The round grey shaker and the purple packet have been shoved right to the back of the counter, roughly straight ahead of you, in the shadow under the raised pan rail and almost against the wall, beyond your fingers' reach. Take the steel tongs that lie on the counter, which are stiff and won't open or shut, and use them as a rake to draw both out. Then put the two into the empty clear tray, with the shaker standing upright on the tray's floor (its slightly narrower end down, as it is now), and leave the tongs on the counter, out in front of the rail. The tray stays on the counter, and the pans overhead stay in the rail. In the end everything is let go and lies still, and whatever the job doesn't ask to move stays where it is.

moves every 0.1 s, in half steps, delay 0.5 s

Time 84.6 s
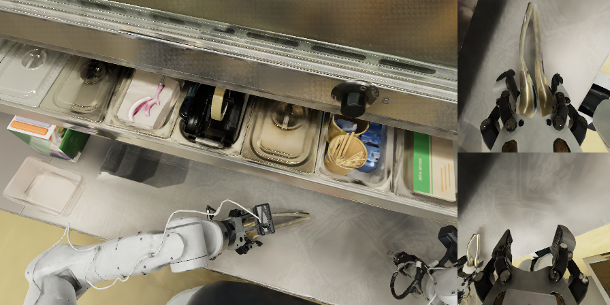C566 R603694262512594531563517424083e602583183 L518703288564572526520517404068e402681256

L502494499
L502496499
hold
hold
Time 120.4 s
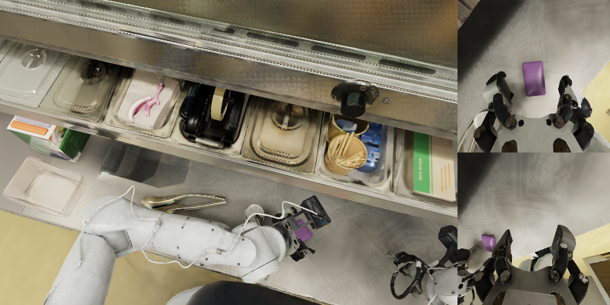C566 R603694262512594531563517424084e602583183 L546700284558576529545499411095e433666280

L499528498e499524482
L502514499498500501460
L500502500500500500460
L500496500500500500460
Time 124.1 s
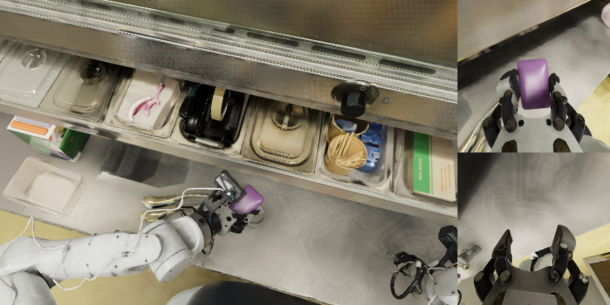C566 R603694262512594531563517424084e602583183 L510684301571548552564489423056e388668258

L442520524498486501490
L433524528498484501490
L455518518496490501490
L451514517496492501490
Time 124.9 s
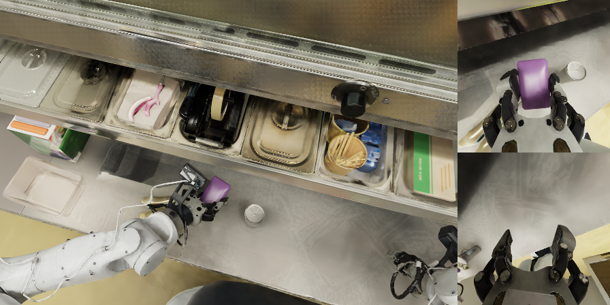C566 R603694262512594531563517424084e602583183 L490692310560550562576487436056e376660246

L437504511496488499490
L426504511496488501490
L450504505499494502490
L450506505497494503490
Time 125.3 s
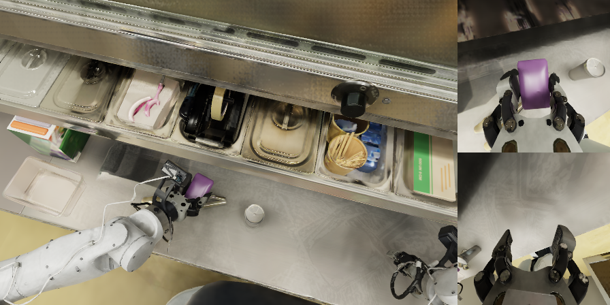C566 R603694262512594531563517424084e602583183 L478694313556552565581486443056e370652242

L438504506494490500490
L424504512497490503490
L446508506497494505490
L444504507497490505490
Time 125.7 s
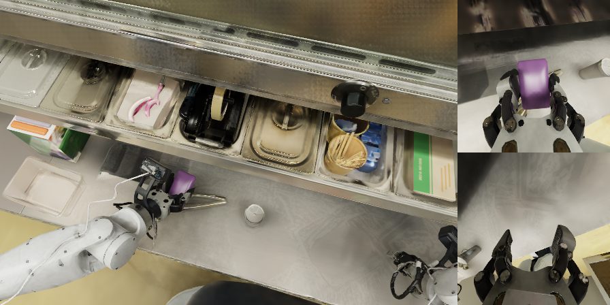C566 R603694262512594531563517424084e602583183 L466695316551553568585483450056e366637240

L436496509497486503490
L424496510495484503490
L448496507497488503490
L446492508497486505490
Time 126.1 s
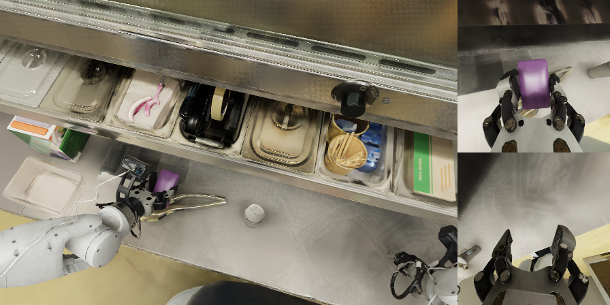C566 R603694262512594531563517424084e602583183 L454696317547555569588481456056e369613244

L436488509495482503490
L428486509495480505490
L450490507499486504490
L450490507499486504490
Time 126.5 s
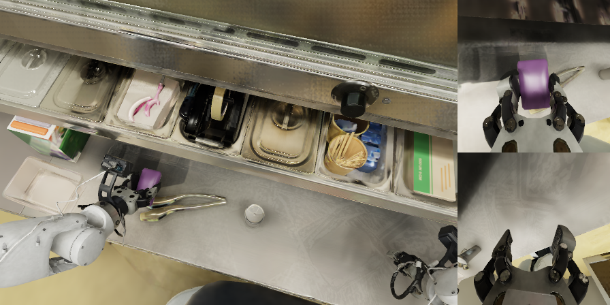C566 R603694262512594531563517424084e602583183 L442696318539558571592481465056e372601243

L438488506495480503490
L425484507493478506490
L450488507497486505490e515472488
L448488507497484505490
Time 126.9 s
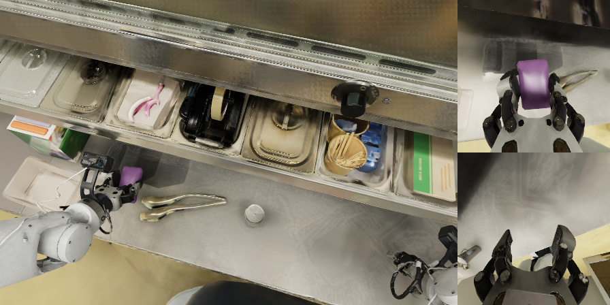C566 R603694262512594531563517424084e602583183 L430694320528562573596483477056e375593239

L437488504495480505490
L426482509496478507490
L448488507497484505490
L446488508497484505490
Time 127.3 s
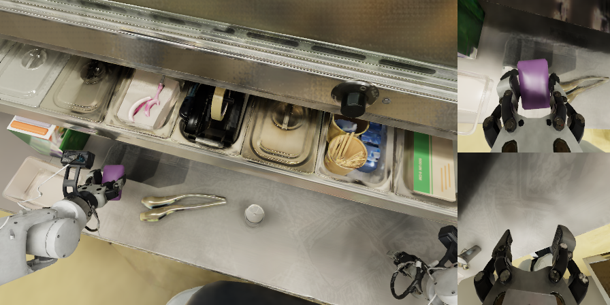C566 R603694262512594531563517424084e602583183 L418692321517565574598486490056e377588236

L433490505495478503490
L423486508495476505490
L423492508495474505490
L422494508495470505490
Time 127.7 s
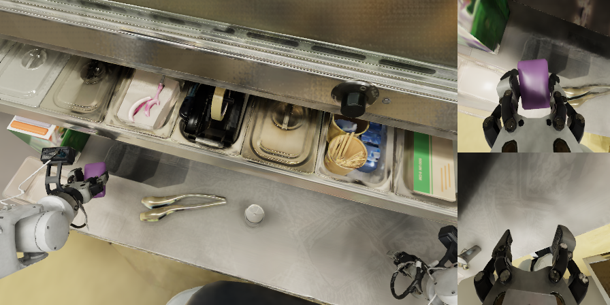C566 R603694262512594531563517424084e602583183 L406690321505568573599489504056e380583233

L441496505497476503490
L446500506498474501490
L434506507496468501490
L455504508498480501490
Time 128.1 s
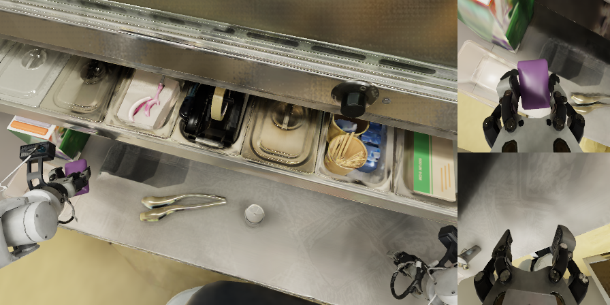C566 R603694262512594531563517424084e602583183 L393688322492571570598492520056e381581232

L456504507498478501490
L439510504496468501490
L456504505498478501490
L460504506500482500490
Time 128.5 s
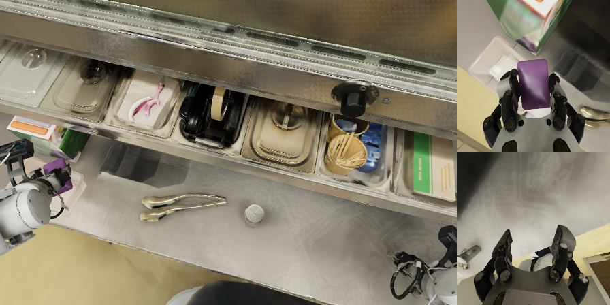C566 R603694262512594531563517424084e602583183 L379689322476574563591495540056e380582232

L454506506498476501490
L453506504498476501490
L475500507500488500490
L478500504498490501490
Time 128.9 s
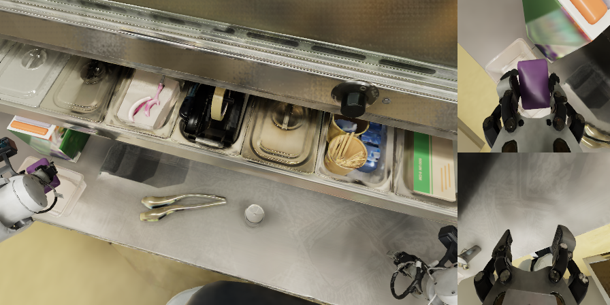C566 R603694262512594531563517424084e602583183 L368690323465575556582497556056e378586234

L476502502498488501490
L476504504500488500490
L482502503500490500490
L486500504500494500490e508494514
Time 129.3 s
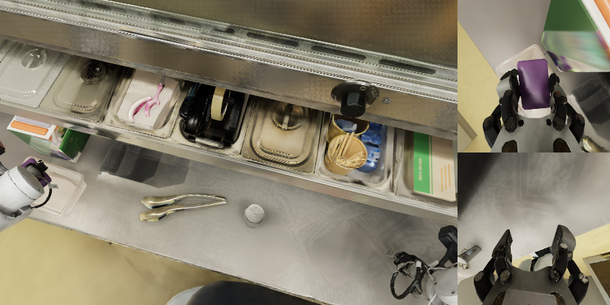C566 R603694262512594531563517424084e602583183 L360692323457576549573498568056e376589236

L486500504500494500490e512490515
L484498502
L488500503501496502490
L488500503500494500490
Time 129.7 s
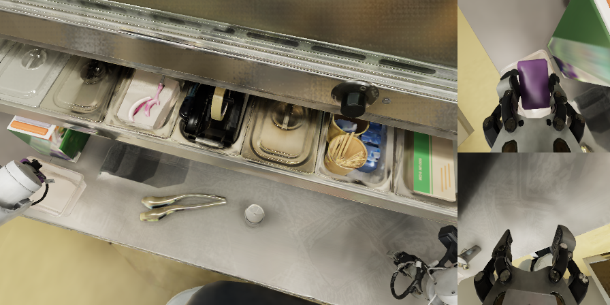C566 R603694262512594531563517424084e602583183 L356692323453576545568499574056e375591237

L490502503e510494514
L494498502e509492512
L496496501
hold
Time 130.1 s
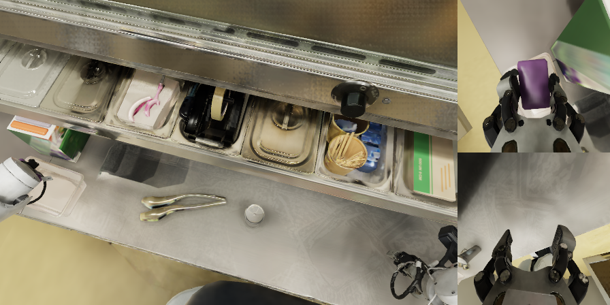C566 R603694262512594531563517424084e602583183 L353693323451576542565499576056e376590239

hold
hold
hold
L506504498501490502490
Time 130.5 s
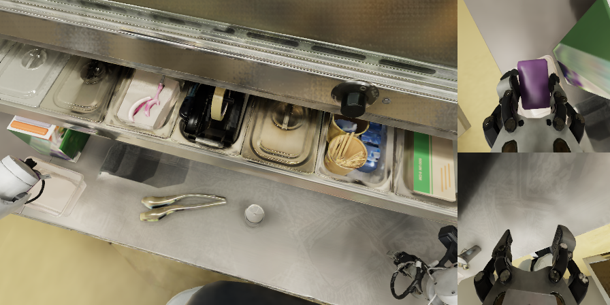C566 R603694262512594531563517424084e602583183 L352693323451577541563499578056e377590241

L513508494501482502490
L525520493499476498490
L528528490499472498490e499526535
L522544496499484498490e509518543
L506554500
L500564494
L501562498e502530532
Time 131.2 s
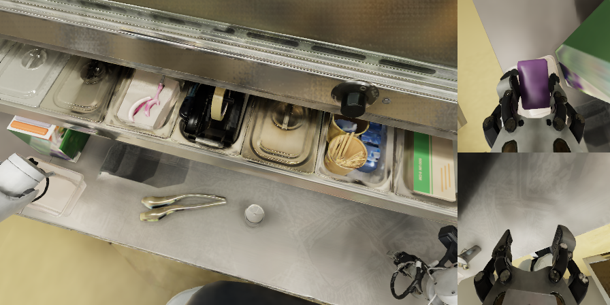C566 R603694262512594531563517424084e602583183 L352694322446576536555500583056e376593242

L502548499e511514534
L497536497
L499520498500498500514
L500508500500498500510
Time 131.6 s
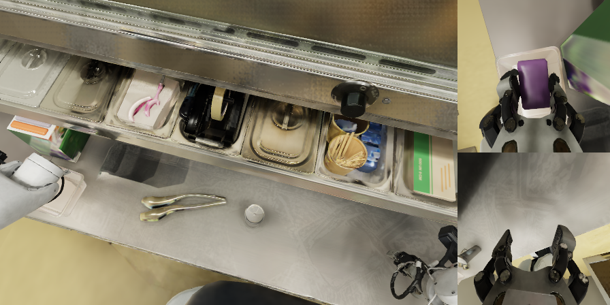C566 R603694262512594531563517424084e602583183 L356702321443576531547500588056e375599248

L501500502500498500508e506496507
Le505494505
hold
hold
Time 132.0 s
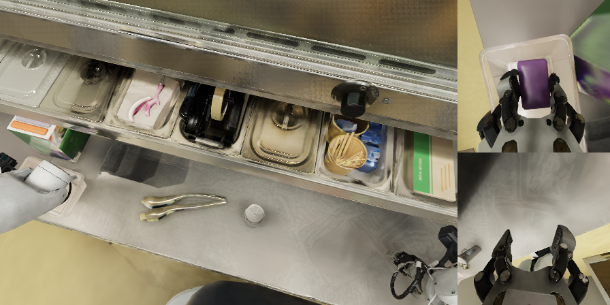C566 R603694262512594531563517424084e602583183 L356711321443576530547500588057e375603253

L500484500
L500468500
L499444498
L499430498e537426490
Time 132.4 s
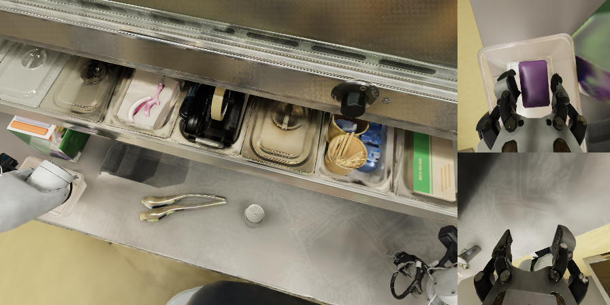C566 R603694262512594531563517424084e602583183 L356711321443576530546500589065e376603253

L498422501e544420488
L498422501
L503442495500500500534
L509460494500500500534
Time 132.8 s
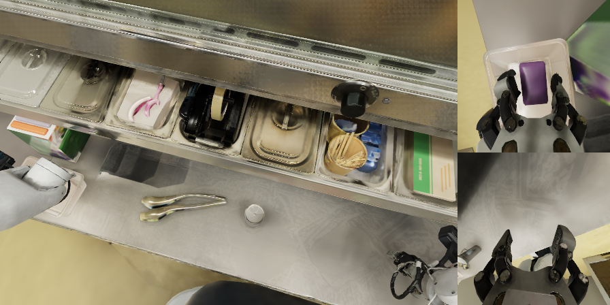C566 R603694262512594531563517424084e602583183 L356707321443577530546499589065e377599252

L506482492500500500522e523474500
L503496495500500500505e520484507
L498502494
L501504496
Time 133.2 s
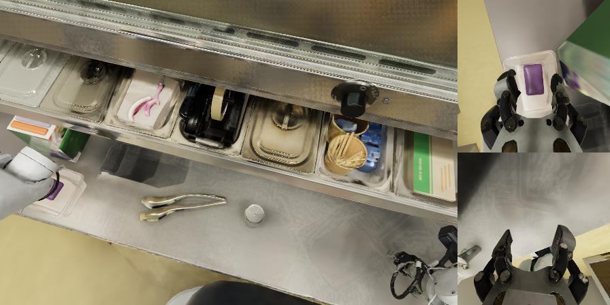C566 R603694262512594531563517424084e602583183 L356693322443577530546499589071e384587250

hold
hold
hold
hold
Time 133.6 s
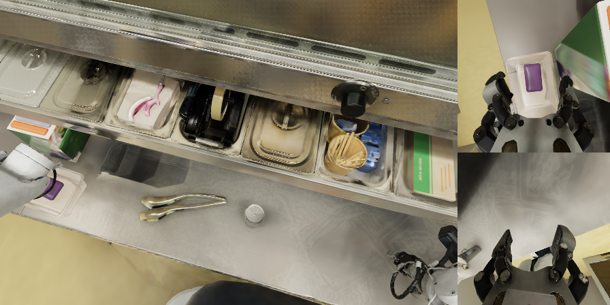C566 R603694262512594531563517424084e602583183 L357689321443576531546499589099e387582248

L515500500500508500500
L531502500500518500500
L549504497499528498500
L561504494499536498500
L565504495498538499500
L567504495498536499500
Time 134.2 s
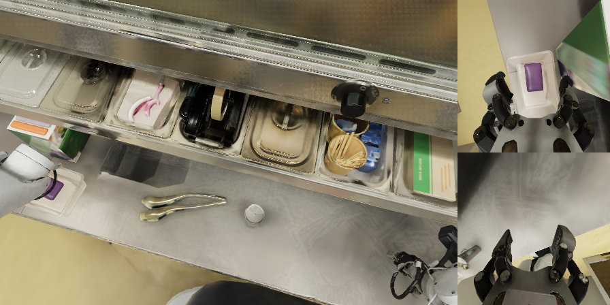C566 R603694262512594531563517424084e602583183 L358689321443577531547499588099e387582248

L565502495499536498500
L565504495499538498500
L565504495498536499500
L564504493498536499500
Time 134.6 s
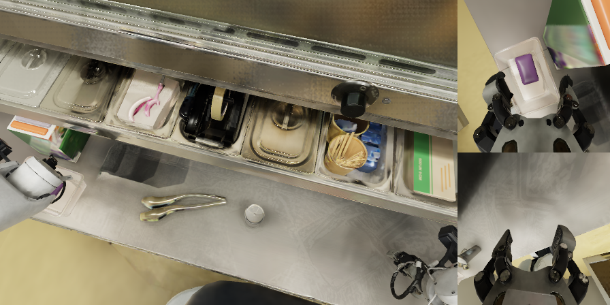C566 R603694262512594531563517424084e602583183 L368690321452577542565499576099e388579246

L567504495499538498500
L564504493499538498500
L568504492499536498500
L568504492499536496500
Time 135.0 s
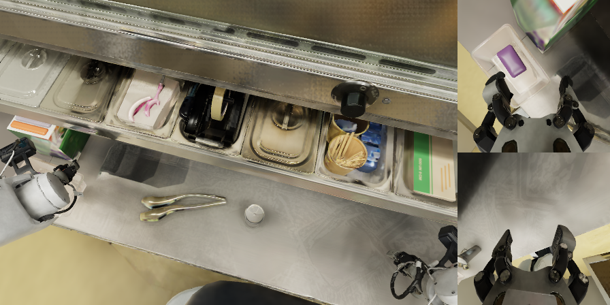C566 R603694262512594531563517424084e602583183 L382690321466578553583498555099e390576244

L574506491499536496500
L572504489501534496500
L547504492501522496500e491504498
L545504492501522498500e489506499
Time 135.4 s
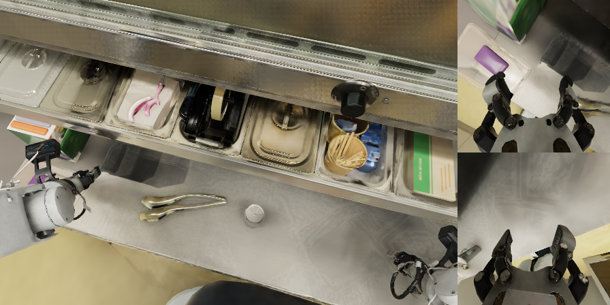C566 R603694262512594531563517424084e602583183 L396691320483578560595497530099e393574243

L561502490501530496500
L551502491501522496500
L549504491501522498500
L565504489501530496500
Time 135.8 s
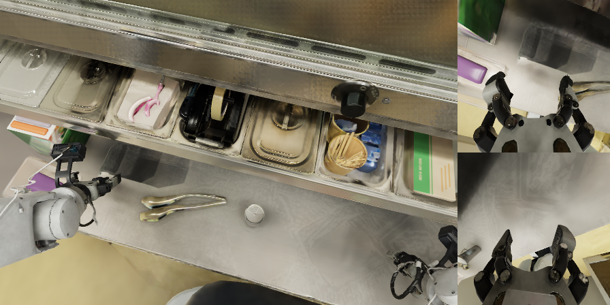C566 R603694262512594531563517424084e602583183 L411692319501578562600494506099e394574243

L549504491499522496500
L549504491501522496500
L565504489501532496500
L549502491501524496500
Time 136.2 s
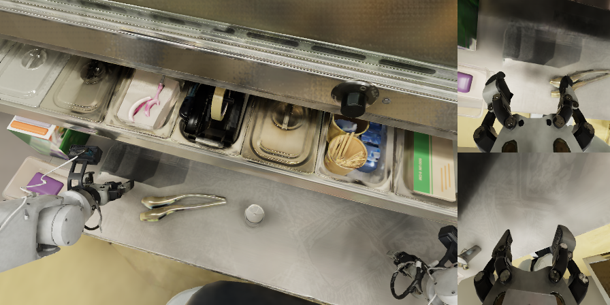C566 R603694262512594531563517424084e602583183 L421692317513577562599492489099e393574244

L547502492501520498500e486516508
L561502488504526499500e485520512
L559500489503524497500
L558500485503522497500
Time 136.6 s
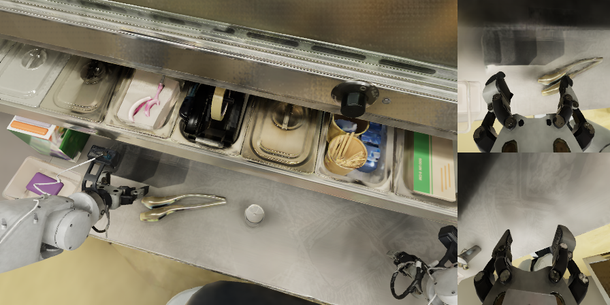C566 R603694262512594531563517424084e602583183 L433693315527576558595489470099e393576246

L565500481506524498500
L569500478506524498500
L571500477504524501500
L571498477506524500500
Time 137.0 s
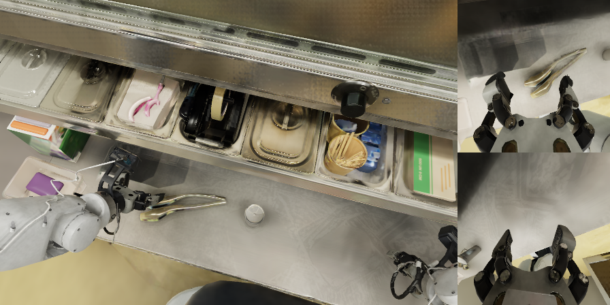C566 R603694262512594531563517424084e602583183 L444693313539575554588488454099e392578249

L572498475506526500500e501520527
L543500484504516499500e494518518
L546498488503514497500
L559500482506518500500
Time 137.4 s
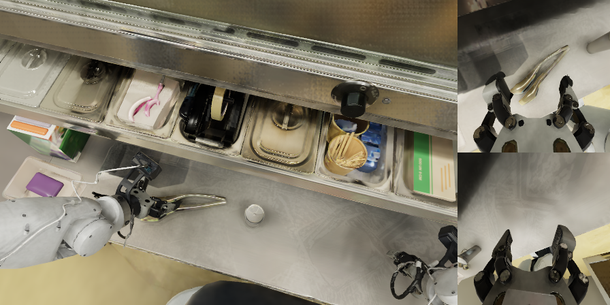C566 R603694262512594531563517424084e602583183 L457693309548573549579489439099e392580253

L571498479508522500500
L545500484504514499500
L544498488504510499500e508516523
L559496487506510498500e516520531
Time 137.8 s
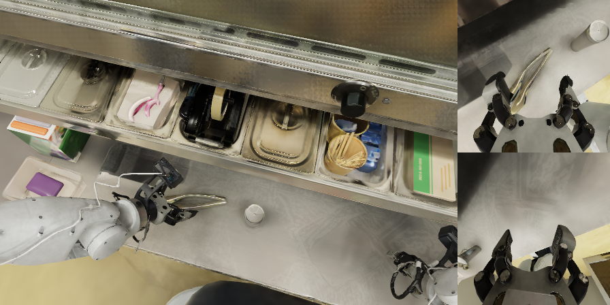C566 R603694262512594531563517424084e602583183 L469693305555571544569491428099e394583258

L572494483507514496500
L572498483506512498500
L568498484506510498500
L564496485505508497500
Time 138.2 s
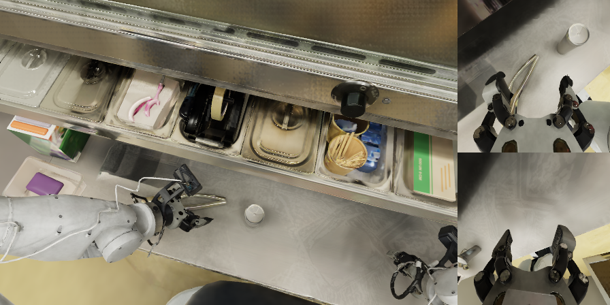C566 R603694262512594531563517424084e602583183 L480693302560569540561494421099e398584264

L541498491503504497500
L534498495504504499500
L532498498504504499500
L534496495e512514515
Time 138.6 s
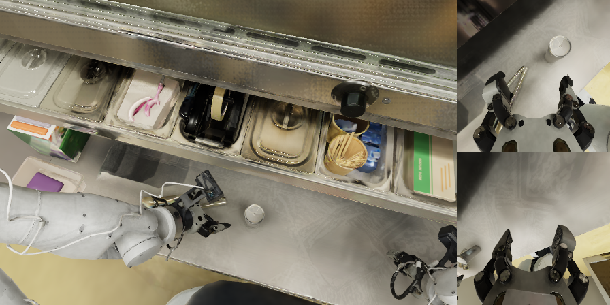C566 R603694262512594531563517424084e602583183 L494692298564567538554496416099e404587270

L526498497504502499500e507514513
L522496498
L516498500
L513498501502502499500
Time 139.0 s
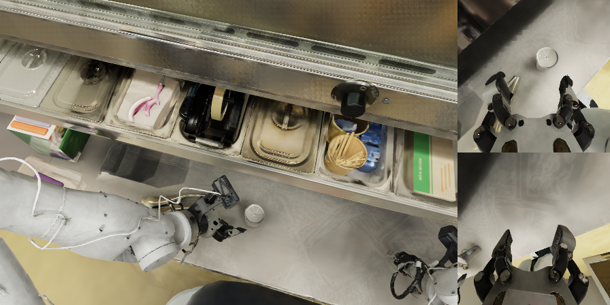C566 R603694262512594531563517424084e602583183 L503692296566565537551498414099e410589275

L511498501
L513498501
L513498501
L511498501502502499500
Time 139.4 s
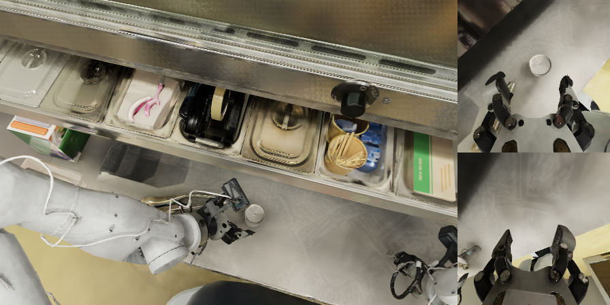C566 R603694262512594531563517424084e602583183 L508691295567564537549499413099e413591277

L507498502
L505498503
L503498503
hold
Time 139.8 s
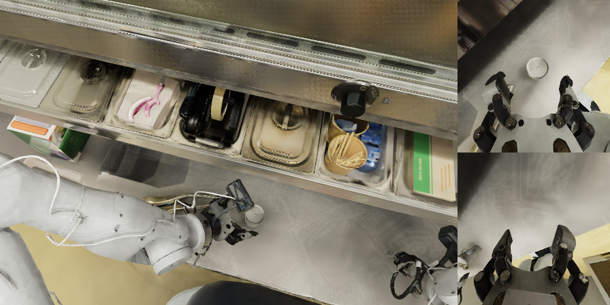C566 R603694262512594531563517424084e602583183 L510691294568563537548499413099e415592278

hold
hold
hold
hold
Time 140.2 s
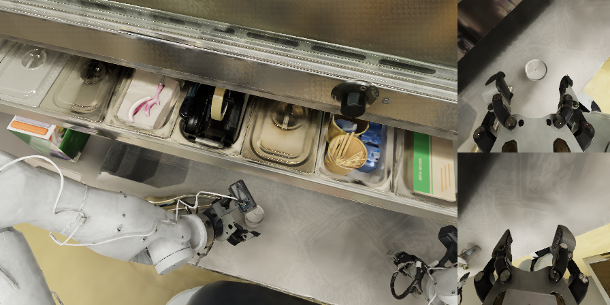C566 R603694262512594531563517424084e602583183 L511691294568563537548499412099e416592279

hold
L506510500
L511520501
L518534504
L524542504
L524546504
L522544505
L516536506
L510528506
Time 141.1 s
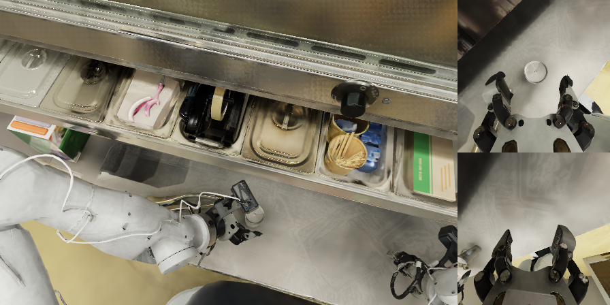C566 R603694262512594531563517424084e602583183 L513693295569563537547500412099e419594280

L503514503500498500460
L501506502500498500460
L500502500500498500460
L498500501500500500460
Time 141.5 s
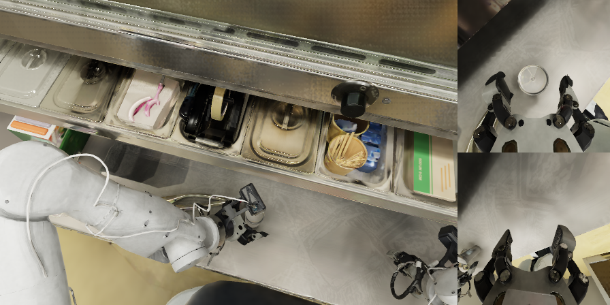C566 R603694262512594531563517424084e602583183 L518702296569563537547500412099e425600285

L498500501500500500460
L498500501500500500460
L499500502500500500460
L499500502500500500460
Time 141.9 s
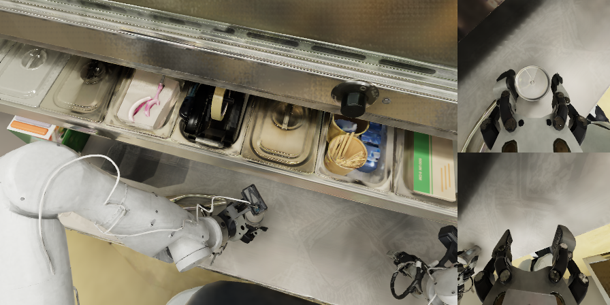C566 R603694262512594531563517424084e602583183 L519704296569563537548499412061e427603286

L496488499
L493476496
L487460491
L485450490
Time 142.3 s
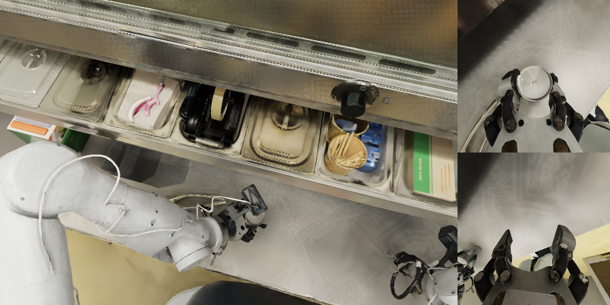C566 R603694262512594531563517424084e602583183 L519704296569563537548499412051e427603286

L485444491
L485442491e454470473
L492464494e467486484
L501484498
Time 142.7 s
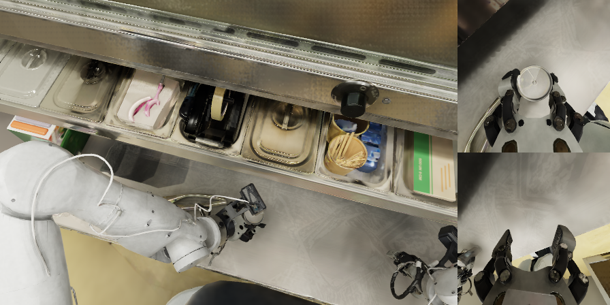C566 R603694262512594531563517424084e602583183 L518701296568563537548499412051e425601285

hold
hold
hold
L475500509502502499490
